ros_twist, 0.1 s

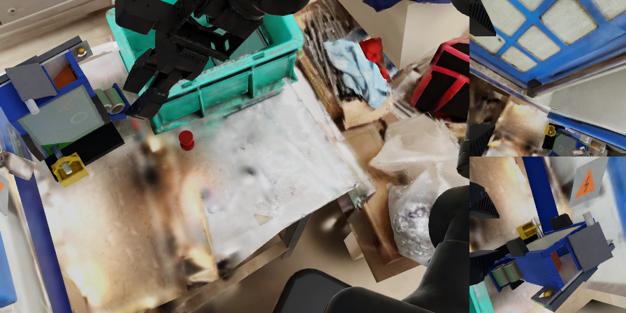R 512 -261 215, 43 44 -78, 58 -81 -14, 44. L 265 227 540, 56 -11 -82, -18 -98 1, 108. Camera 178 19 1032, 16 -31 -94, -88 -47 0

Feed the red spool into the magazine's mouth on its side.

right_twist: {linear: {x: -0.087, y: -0.025, z: -0.113}, angular: {x: -0.14, y: 0.26, z: -0.41}}
right_gripper: {position: 0.044}
left_twist: {linear: {x: 0.000, y: 0.000, z: 0.000}, angular: {x: 0.00, y: 0.00, z: 0.00}}
left_gripper: {position: 0.108}
